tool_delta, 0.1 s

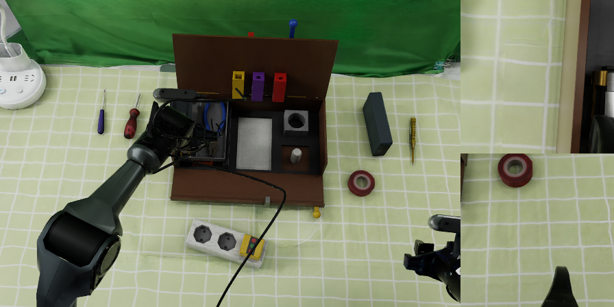R 354 852 213, 3 82 57, 100 1 -6, 47. L -95 954 474, 3 94 35, 100 -1 -4, 14. Camera 1027, 0 91 42, 100 0 0

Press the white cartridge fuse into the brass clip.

R500500500500500500501 L497498508501497500486
